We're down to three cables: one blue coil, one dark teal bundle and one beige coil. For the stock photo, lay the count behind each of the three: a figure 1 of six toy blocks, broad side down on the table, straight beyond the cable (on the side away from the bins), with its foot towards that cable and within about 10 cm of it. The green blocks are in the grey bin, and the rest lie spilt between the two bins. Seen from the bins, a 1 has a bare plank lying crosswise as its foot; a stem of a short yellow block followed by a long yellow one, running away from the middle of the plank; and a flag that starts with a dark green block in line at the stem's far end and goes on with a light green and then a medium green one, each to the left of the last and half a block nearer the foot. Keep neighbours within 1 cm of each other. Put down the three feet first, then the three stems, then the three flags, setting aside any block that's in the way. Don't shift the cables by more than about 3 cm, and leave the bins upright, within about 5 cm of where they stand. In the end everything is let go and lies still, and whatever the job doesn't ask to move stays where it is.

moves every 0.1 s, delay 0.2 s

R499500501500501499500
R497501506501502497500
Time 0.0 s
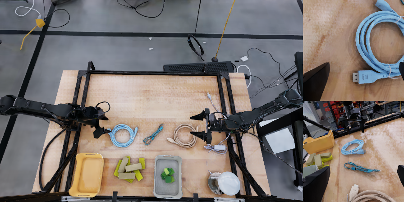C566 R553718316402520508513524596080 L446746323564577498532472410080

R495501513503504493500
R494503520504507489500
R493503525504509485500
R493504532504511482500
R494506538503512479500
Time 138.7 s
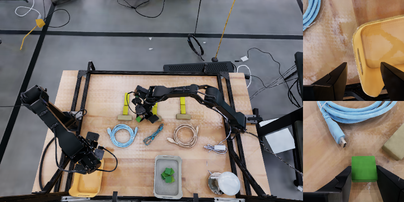C566 R487754336455580461431497572027 L432729281498600501480501402037

R500505500
R500503500
R500501500500500500514
R500501500500500500511
R500501500500500500508
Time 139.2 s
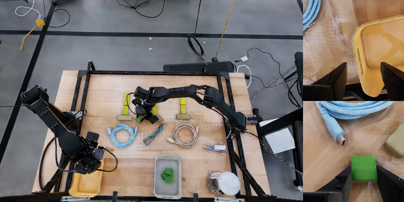C566 R487756336455580461431497572032 L432729281498600501480501402037

hold
hold
hold
R501480500
R502460500
R511447499
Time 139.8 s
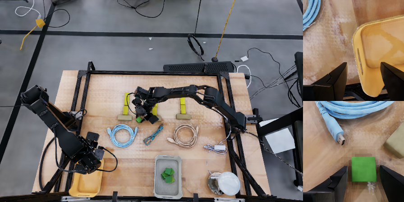C566 R487755335455580461431497572037 L432729281498600501480501402037

R523449498
R518471499
R507489499
hold
hold
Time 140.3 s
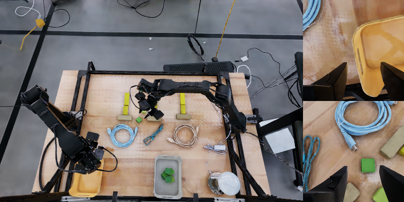C566 R493736335455580461431497573037 L432729281498600501480501402037

hold
hold
R503498495500499499500
R511495483501499497500
R525492466503497493500
R540489451505495490500
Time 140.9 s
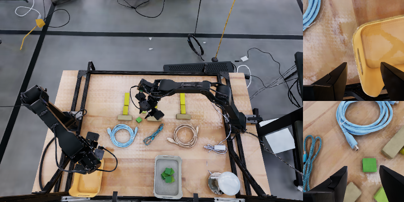C566 R494735333457581461430497572037 L432729281498600501480501402037

R554488444507495488500
R568489443509494486500
R580490448511493486500
R589492457513492487500
R592495469515492488500
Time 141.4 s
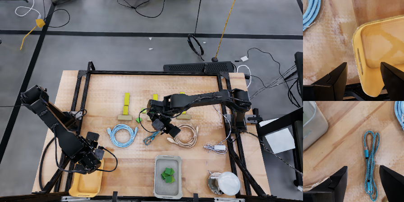C566 R522729306478593469423504564037 L432729281498600501480501402037

R590499482516492490500
R583501495515492492500
R572503503514493495500
R558504508512494496500
R543504510509495497500
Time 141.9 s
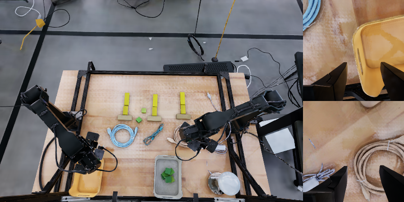C566 R567727297497600493415501552037 L432729281498600501480501402037

R525503508506497499500
R510501503503498500500
hold
hold
hold
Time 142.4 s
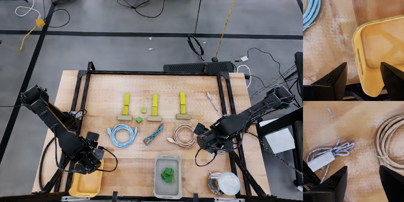C566 R576728299499600501413499549037 L432729281498600501480501402037

hold
L503499498
L513497492499501499500
L529494484497501496500
L543493478496501494500
L555493475495501492500
L566494474496501491500
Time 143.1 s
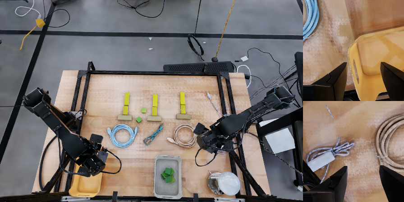C566 R576728299499600501413499549037 L442727276502600498479499402037

L575495475496500490500
L581498479496500488500
L584500483496500487500
L583504489497500488500
L580505496498500488500
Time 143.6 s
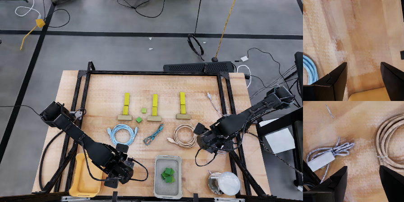C566 R576728299499600501413499549037 L479727264520598491478495403037

L573508502499500489500
L564509504500500490500
L552509506500499492500
L538507507500499494500
L523504505500500496500
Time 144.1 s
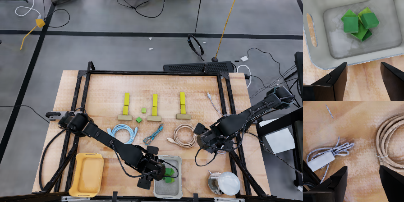C566 R576728299499600501413499549037 L514732265536593489477497403037

L509501502
L502499500
hold
hold
hold
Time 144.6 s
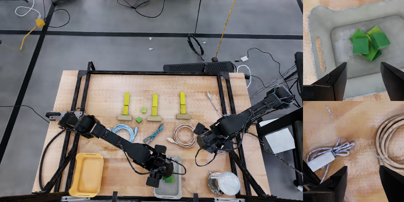C566 R576728299499600501413499549037 L519734265539591489477498403037

L503505499
L506511498
L507514498
L508513499
L508513499500499500500
L508513498
L507512498
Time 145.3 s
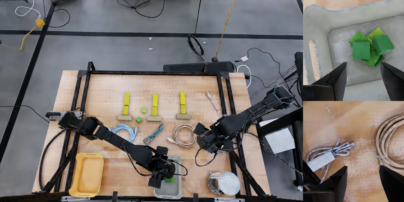C566 R576728299499600501413499549037 L522740265539591489477498403037

L506512498
L506514498
L507513500
L506511500
L505507499
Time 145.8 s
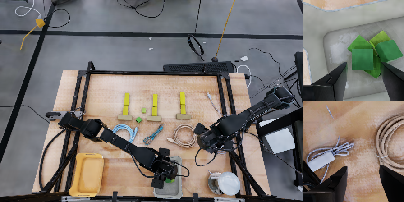C566 R576728299499600501413499549037 L525746264539591489478498403037

L504506500
L502503500500500500477
L501501500500500500477
L500500499500500500485
L500500499500500500487
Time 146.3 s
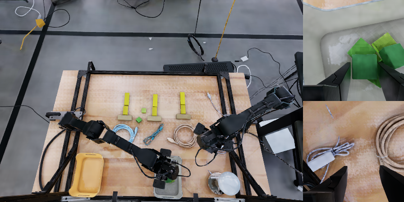C566 R576728299499600501413499549037 L527749264539591489478498402027

L500500500500500500487
L500501500500500500487
L490481503
L481461505
L477450506
L477450506
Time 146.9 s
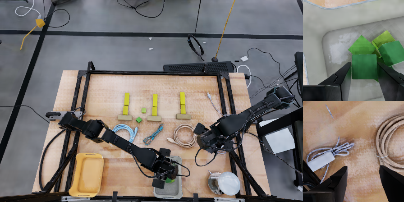C566 R576728299499600501413499549037 L523742265539591489478498403027

L486471504
L495490502
hold
hold
hold
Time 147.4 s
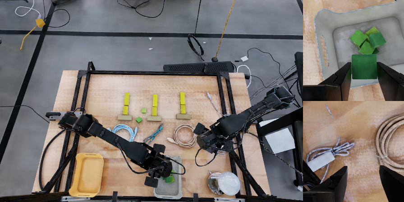C566 R576728299499600501413499549037 L518729266540591489478498403027

hold
L502501508500497500490
L507504529500490501490
L510509559500479502490
L510512586500470502490
L503516608499462502490
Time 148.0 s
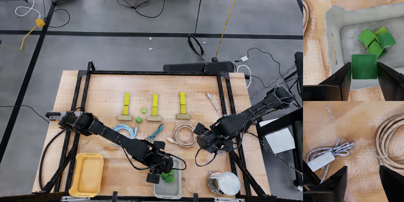C566 R576728299499600501413499549037 L520730277539592495491498400027

L492518623499456502490
L475520631499452501490
L458521631500450501490
L442522624500450500490
L430521610501451499490
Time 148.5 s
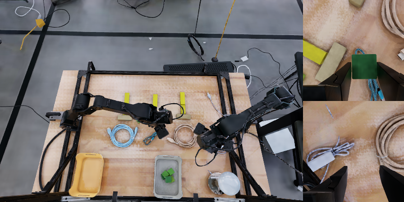C566 R576728299499600501413499549037 L513739337530593523563499422027

L423520592501454499490
L425517572501459499490
L432514554502466499490
L447510535502475500490
L467506519501485500490
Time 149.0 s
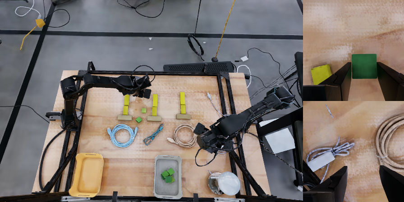C566 R576728299499600501413499549037 L475748382504591540600499491027

L487502507500494499490
L498500501
hold
hold
hold
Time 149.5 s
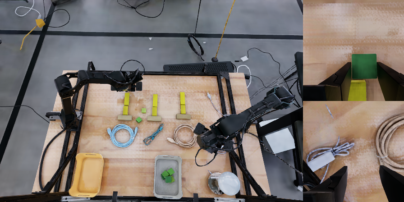C566 R576728299499600501413499549037 L469749386501591541600499500027

L497502496499501500490
L493505492497502501490
L493506490497502501490
L496509493
L499513497
L500515499
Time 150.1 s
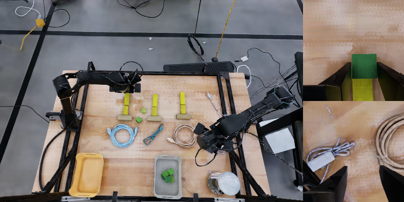C566 R576728299499600501413499549037 L467751383501592538600500498027

L500510499
L500506499
L499507498
L500505499
L499503500
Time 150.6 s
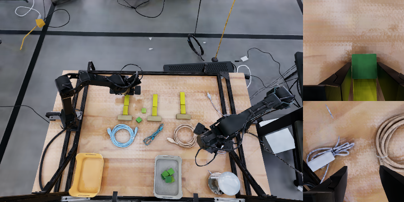C566 R576728299499600501413499549037 L467756382501592538600500498027

L499502500499500500514
L500501500500500500510
L501500500500500500508
hold
hold
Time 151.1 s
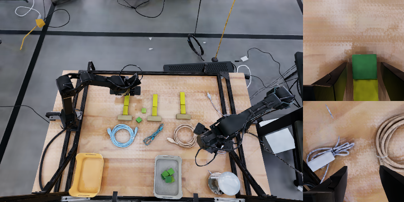C566 R576728299499600501413499549037 L467757382501593538600500498036

hold
L500485500
L499471500
L505461495
L509461490
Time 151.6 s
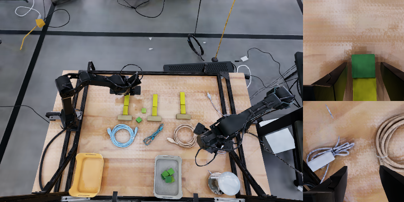C566 R576728299499600501413499549037 L467751382501593538600500498036

L506477493
L502492498
hold
hold
hold
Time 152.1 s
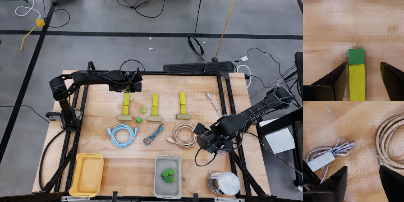C566 R576728299499600501413499549037 L469742380501593538600500498036

hold
L501500499500502500500
L505500497498506502500
L510500494497511505500
L517499491495517507500
L520500487494521509500
L522501484492525510500
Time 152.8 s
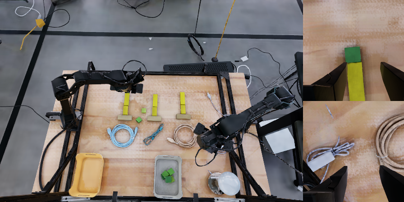C566 R576728299499600501413499549037 L472742378500594534599505485036

L524501481491529510500
L525501478490531511500
L524501477490533511500
L523502475490533510500
L522502474489533509500
